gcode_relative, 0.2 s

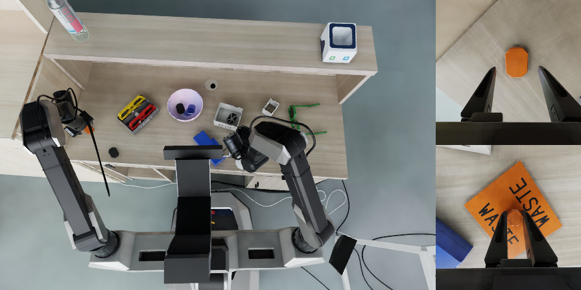R 319 -147 26, 50 -8 -86, -17 -99 -1, 18. L 426 517 38, 18 19 -96, 74 -67 1, 55. Camera 30 -49 1002, 30 0 -95, -2 -100 -1

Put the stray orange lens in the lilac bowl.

T1 G91 G1 X0.0 Y0.0 Z0.0 A0.0 B0.0 C0.0 S0.0
T2 G91 G1 X-0.2 Y0.2 Z-4.2 A0.1 B0.3 C0.8 S55.2
